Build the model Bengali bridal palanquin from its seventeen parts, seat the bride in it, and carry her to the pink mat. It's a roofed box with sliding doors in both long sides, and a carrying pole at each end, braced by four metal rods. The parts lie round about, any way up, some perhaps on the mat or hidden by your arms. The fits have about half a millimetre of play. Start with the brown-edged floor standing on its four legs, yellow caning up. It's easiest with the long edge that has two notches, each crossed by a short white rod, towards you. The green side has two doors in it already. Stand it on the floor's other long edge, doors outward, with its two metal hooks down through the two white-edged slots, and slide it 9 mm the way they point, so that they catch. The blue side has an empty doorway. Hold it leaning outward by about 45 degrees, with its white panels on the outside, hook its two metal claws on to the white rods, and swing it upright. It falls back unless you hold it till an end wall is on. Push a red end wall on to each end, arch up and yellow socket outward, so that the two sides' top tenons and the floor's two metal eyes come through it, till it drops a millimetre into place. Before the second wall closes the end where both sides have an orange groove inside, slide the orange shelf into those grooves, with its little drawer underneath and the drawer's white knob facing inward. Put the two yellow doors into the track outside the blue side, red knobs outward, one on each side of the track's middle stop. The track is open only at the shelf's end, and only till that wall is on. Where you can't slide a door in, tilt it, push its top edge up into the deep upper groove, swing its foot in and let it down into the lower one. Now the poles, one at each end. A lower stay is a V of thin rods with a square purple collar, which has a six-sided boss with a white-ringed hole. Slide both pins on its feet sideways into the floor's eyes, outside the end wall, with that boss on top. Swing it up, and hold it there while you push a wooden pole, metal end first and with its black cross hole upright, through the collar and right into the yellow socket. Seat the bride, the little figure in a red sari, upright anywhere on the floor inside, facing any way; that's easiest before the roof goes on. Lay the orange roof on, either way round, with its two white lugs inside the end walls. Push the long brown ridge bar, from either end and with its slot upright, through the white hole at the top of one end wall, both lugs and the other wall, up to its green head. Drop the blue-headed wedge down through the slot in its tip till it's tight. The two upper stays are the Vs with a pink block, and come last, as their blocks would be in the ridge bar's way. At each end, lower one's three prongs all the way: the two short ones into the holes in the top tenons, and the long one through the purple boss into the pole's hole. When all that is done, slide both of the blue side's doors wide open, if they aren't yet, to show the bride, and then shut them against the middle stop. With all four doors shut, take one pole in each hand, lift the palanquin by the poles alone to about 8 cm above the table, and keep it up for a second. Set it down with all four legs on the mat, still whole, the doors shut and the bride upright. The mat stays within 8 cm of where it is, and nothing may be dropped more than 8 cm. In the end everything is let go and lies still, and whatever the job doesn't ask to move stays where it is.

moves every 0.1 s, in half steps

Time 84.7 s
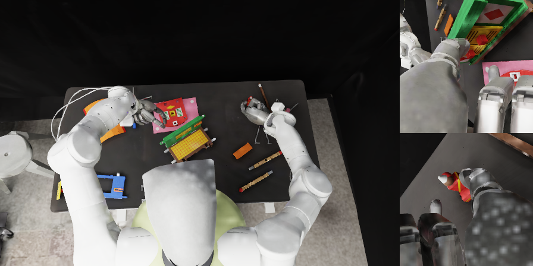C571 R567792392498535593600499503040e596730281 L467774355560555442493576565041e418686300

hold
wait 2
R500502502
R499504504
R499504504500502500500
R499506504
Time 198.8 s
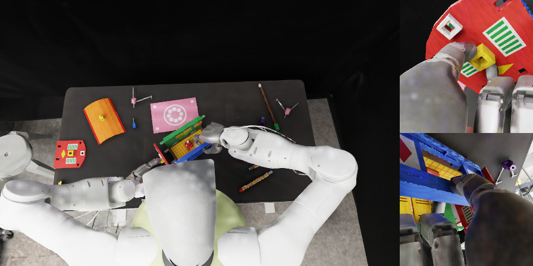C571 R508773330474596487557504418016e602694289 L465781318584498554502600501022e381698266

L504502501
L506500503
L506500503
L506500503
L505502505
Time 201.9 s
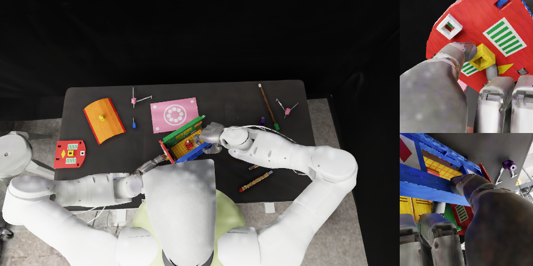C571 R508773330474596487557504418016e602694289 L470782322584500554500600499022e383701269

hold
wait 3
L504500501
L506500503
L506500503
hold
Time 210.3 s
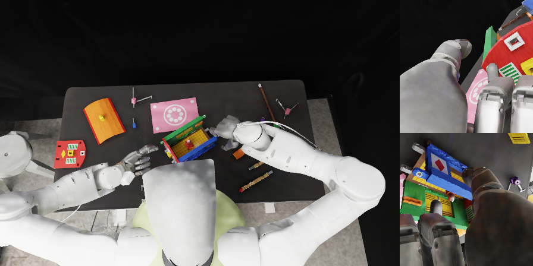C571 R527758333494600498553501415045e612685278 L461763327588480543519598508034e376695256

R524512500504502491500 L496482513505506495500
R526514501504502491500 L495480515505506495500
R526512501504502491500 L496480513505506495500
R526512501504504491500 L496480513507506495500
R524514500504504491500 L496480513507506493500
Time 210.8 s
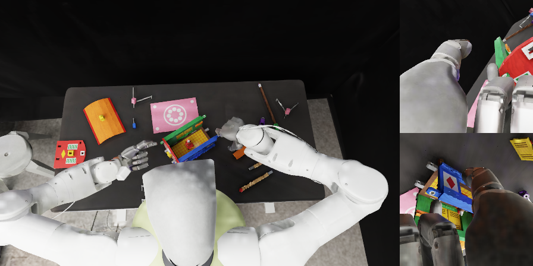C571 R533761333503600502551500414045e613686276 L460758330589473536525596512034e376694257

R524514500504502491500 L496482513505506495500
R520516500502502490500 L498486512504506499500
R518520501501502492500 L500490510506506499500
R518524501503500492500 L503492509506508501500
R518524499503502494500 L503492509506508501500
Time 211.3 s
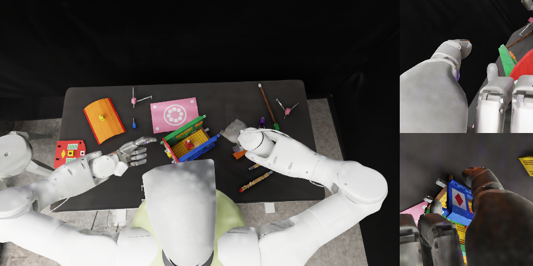C571 R539766334510599505549499413045e613686275 L460755333591470529527595515034e377693259

R516522499503502494500 L502490511508506501500
R516522501503502492500 L502492511508506501500
R516522501501502492500 L502490511506506501500
R516520501501502494500 L503492509506506501500e502506502
R514522499503500494500 L505494507506506503500
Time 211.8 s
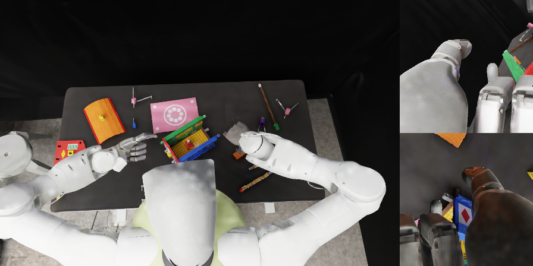C571 R543772334516598507548498412045e613688276 L460752335593470521526595519034e378694261

R514524499503500494500 L505500505505506505500
R514526500501502494500 L505498507505506505500
R514526500501502494500 L505498507506504503500
R514524500503502494500 L505498507506504503500
R514524500 L505498507505506505500
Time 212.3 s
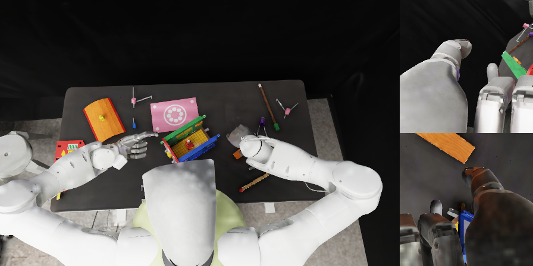C571 R547778334521597509546498411045e613689277 L462752337595473515524595522034e379693263

R514526500501500494500 L507498505507506505500
R512522500501500494500 L505498505508506503500
R513522498503502494500 L505498505505504505500
R514524500503502494500 L507500505505504505500
R514526500501500494500 L507500505505506505500
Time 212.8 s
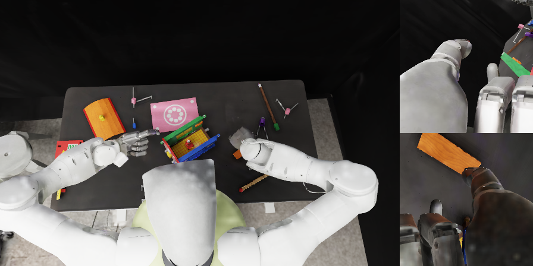C571 R551784335526596511545498411045e612691278 L463752338597476509521594527034e380693265

R514526500501502494500 L507502505505506505500
R514524499503502494500 L507502505505504505500
R513524498 L507500505505504505500
R512526500501500494500 L505500505507504507500
R512522500501502494500 L505500505507504505500
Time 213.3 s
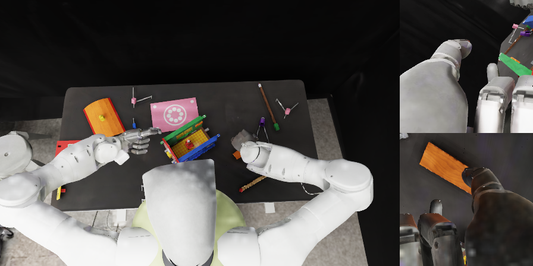C571 R554791335531594513544498410045e611693279 L465752339598481504517594531034e381692268

R506512499e503514496 L513504508510508512500
R502504500e505512493 L523508510515514519500
L517506509514510515500
L515506507512508514500
L519508509513510517500
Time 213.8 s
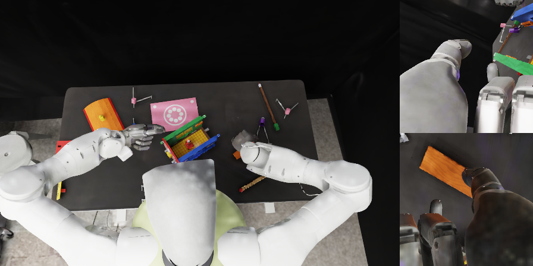C571 R555792335531594513544498410045e611695279 L469754340600494494508592539034e384691272

L519508509514510515500
L517508507512508514500
L515506507512508514500
L515506507512508514500
Re506510491 L513506506510508512500
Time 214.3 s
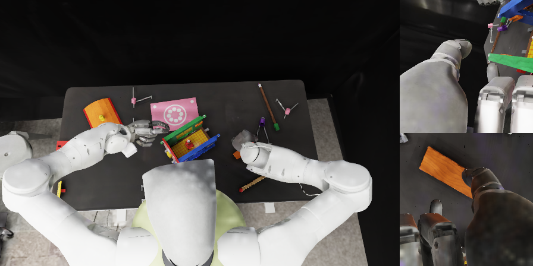C571 R555792335532594513544497410045e611695279 L473756342598510485499587550034e387689277

Re506512491 L511506504508506510500
L511506504506506509500
L509504504506506509500
L509504506507504507500
L508504503507504507500
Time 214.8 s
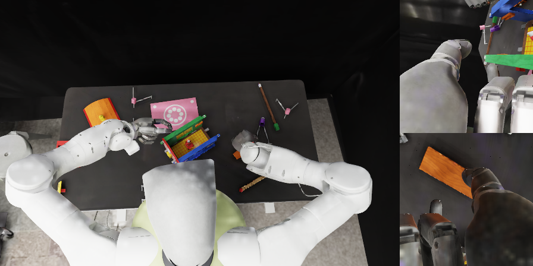C571 R555792335532594512544497410045e612696278 L476758343596519480495583556034e389688279

L508502503505504507500
L506502503503502505500
L506502503505502505500
L506502503505504505500
Re506510491 L508502503505504505500
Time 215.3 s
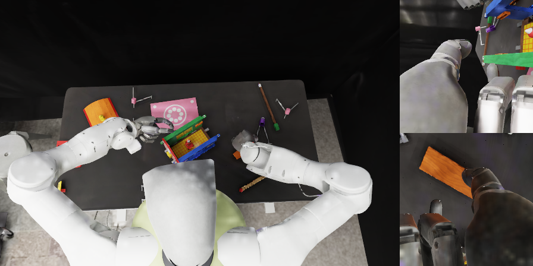C571 R555792335532594513544497410045e612697278 L478759344594525478493580559034e391687281

Re506512491 L508502503505504505500
L506502503503504505500
L506504503503502505500
L506504503505502505500
L506502503505504507500
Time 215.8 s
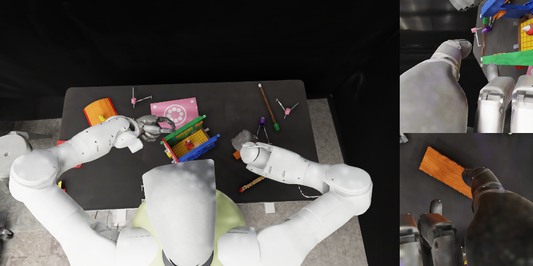C571 R555792335532594512544497410045e612698277 L479759344593529477491578562034e392686282

L506502503505504507500
L506502503
hold
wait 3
R500502500
R502506500
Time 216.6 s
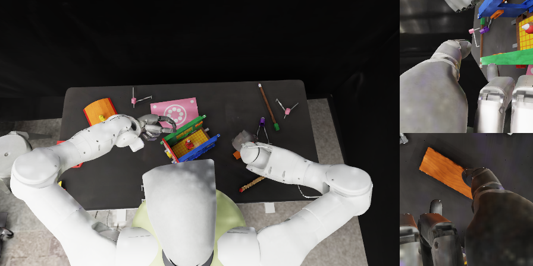C571 R555792335532594512543497410045e612698277 L480760345591533476490576564034e393685283

R502506500
R502506500
R502508500
R502508500
R500508502
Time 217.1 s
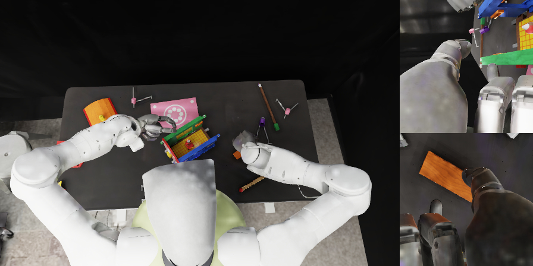C571 R556794335532594512543497410045e612699277 L480760345591533476490576564034e393686283

R500506502
R502506500
R502506500
R500506500e501512496
R500506500500498498500e501514496
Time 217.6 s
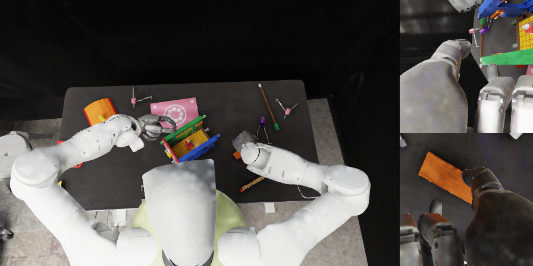C571 R556795335532594513544497410045e612700277 L480760345591533476490576564034e393686283

R504508501
R504508501
R502506500
R500508500
R500508502
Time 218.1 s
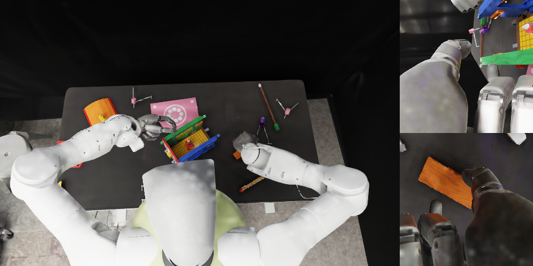C571 R557797335533594513544497410045e612701277 L480760345591533476490576564034e393686283

R502506502
R502504500
R500506500
R500508500
R500508500
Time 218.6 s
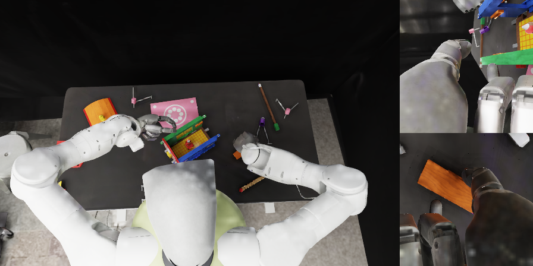C571 R557799336533594513544497410045e612702277 L480760345591533476490576564034e393686283

R502506502
R502506502e501512494
R502506500e501514494
R504508499
R502506500
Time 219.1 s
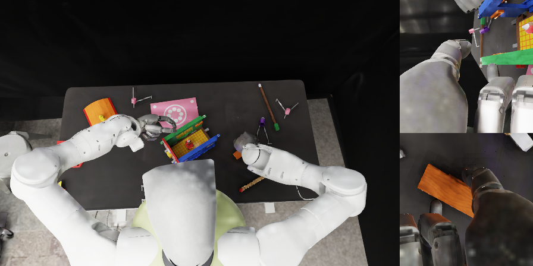C571 R558800336533594513544497410045e612704277 L480760345591533476490576564034e393686283

R500506502
R500506502
R500504500498500500491
R500502500498500500491
hold
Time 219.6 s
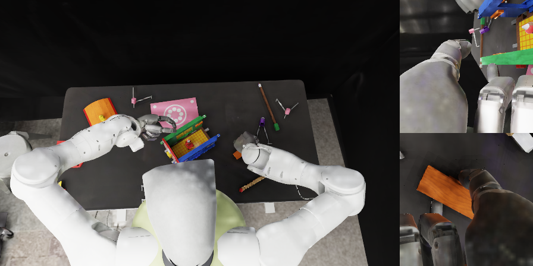C571 R558801336533594512544496410038e611704277 L480760345591533476490576564034e393686283

hold
hold
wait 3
R500502500500500500463
R500502500500500500463
R500500500500500500471
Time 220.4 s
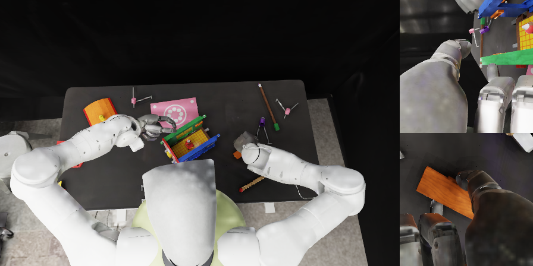C571 R558801336533594512544496410032e612703277 L480760345591533476490576564034e393686283

R500500500500500500471
R500500500500500500471
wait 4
R500476500
R498450500
R502424502
R504410501
R514418515500490510490
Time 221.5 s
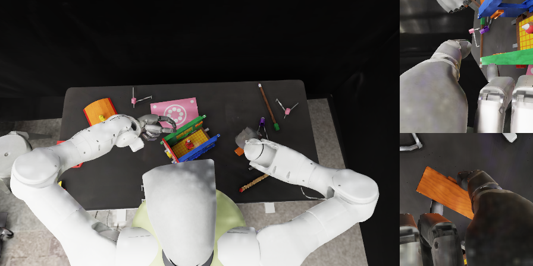C571 R558785336531594512546496411032e616698272 L480760345591533476490576564034e393686283

R523432529500478520490
R531450534500474522490
R533466534500472522490
R525478529499478516490
R520484524500482512490
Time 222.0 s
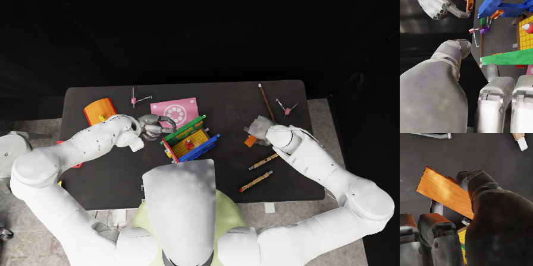C571 R565775344510598516564506424032e619694264 L480760345591533476490576564034e393686283

R514488523500482514490
R510492514501488508490
R503492517501482508490
R502492525502472513490
R499494518503480509490
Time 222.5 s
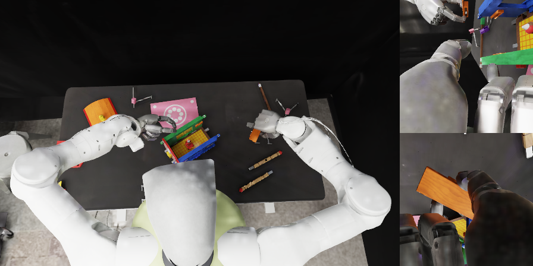C571 R567772350497598517576513437032e618694267 L480760345591533476490576564034e393686283

R491498515503480505490
R484498520503472505490
R485498514502478502490e482486533
R482500509502482500490e482482531
R478500512504480501490
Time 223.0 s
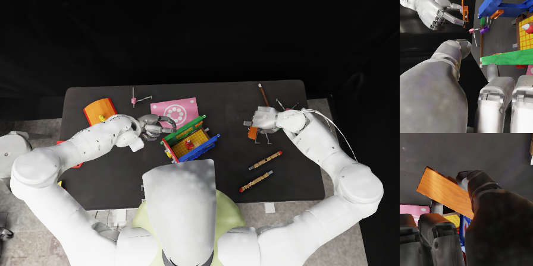C571 R563772353491598518587517453032e614692275 L480760345591533476490576564034e393686283

R474502512506478501490
R484502507504486501490
R485504505502486498490e483486525
R477504506505482497490e474478534
R472502509505482497490
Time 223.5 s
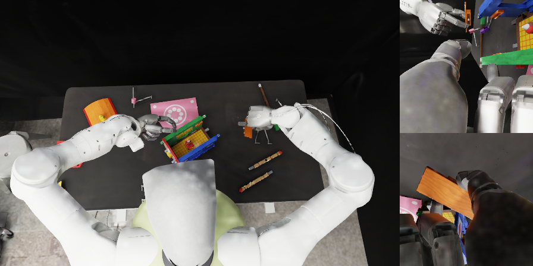C571 R558773356489597521593517469032e609690282 L480760345591533476490576564034e393686283

R476504508504484499490
R475504506505484497490
R473504505505484497490
R473506505505484497490e468480529
R473506505505484497490e466478531
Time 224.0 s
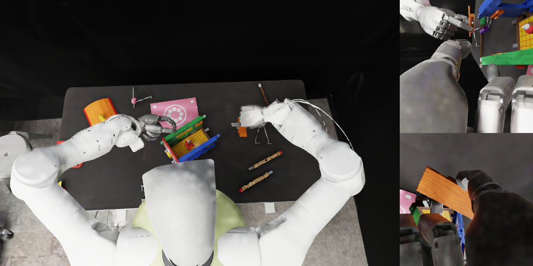C571 R551775357488597523597516483032e602687289 L480760345591533476490576564034e393686283

R481502505505488497490
R481504503503490496490
R477504504505486497490
R473506503505484497490e467484525
R473506503505486495490e463480526
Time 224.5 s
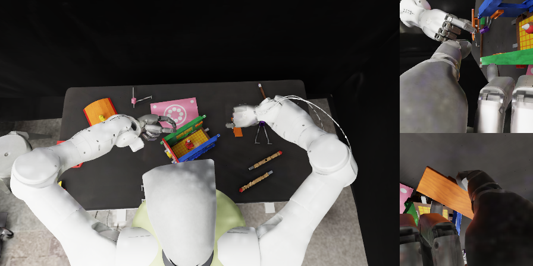C571 R545776358488596525599513496032e596684294 L480760345591533476490576564034e393686283

R477502504505488497490
R477504504505488497490
R475506504505486495490
R473506503505484497490e464490520
R473506503505484497490e462488522
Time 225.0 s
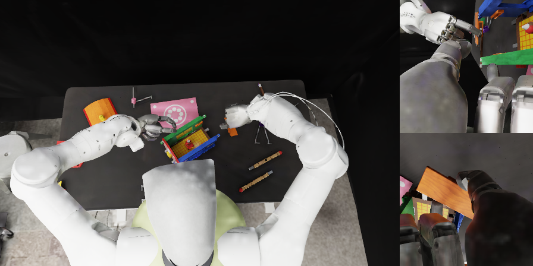C571 R538777359488595528599510509032e588683299 L480760345591533476490576564034e393686283

R477504504505488497490
R477506504505488497490
R475506504505486495490
R471506503505486495490
R473506503505486497490e463494516
